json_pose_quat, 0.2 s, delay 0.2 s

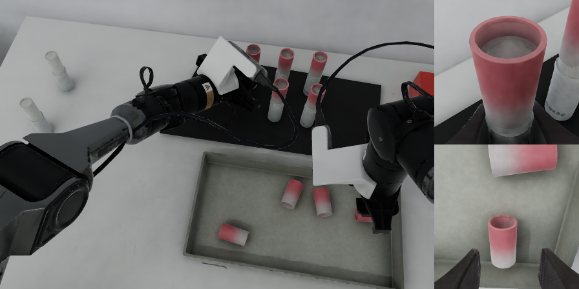R 361 -200 71, 3 -13 -99, 100 8 2, 38. L 589 8 39, 72 -56 -41, -61 -79 1, 23. Camera 91 -12 681, 47 8 -88, 17 -99 0
{"right": {"position": [0.361, -0.200, 0.071], "rotation": [0.055, 0.676, 0.734, -0.037], "gripper": 0.038}, "left": {"position": [0.589, 0.008, 0.039], "rotation": [0.179, 0.795, -0.271, 0.512], "gripper": 0.023}}

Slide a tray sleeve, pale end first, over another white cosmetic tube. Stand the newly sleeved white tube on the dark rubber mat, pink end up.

{"right": {"position": [0.359, -0.204, 0.071], "rotation": [0.058, 0.671, 0.737, -0.053]}, "left": {"rotation": [0.178, 0.796, -0.271, 0.512], "gripper": 0.011}}
